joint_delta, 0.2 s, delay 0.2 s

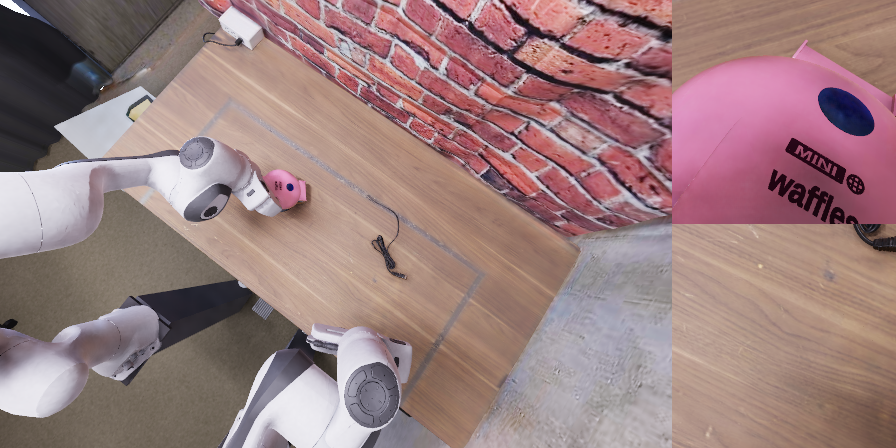R joints 2 -16 -5 -148 -2 133 20, 422 -268 255, 0 -1 -100, 41 -91 1, 60. L joints 17 24 -24 -126 1 158 58, 581 152 128, 15 -17 -97, -33 -94 12, 77. Camera 524 -136 899, 11 8 -99, 58 -81 0

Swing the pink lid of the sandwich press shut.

R511622480585508532365501 L586517445390506620721501
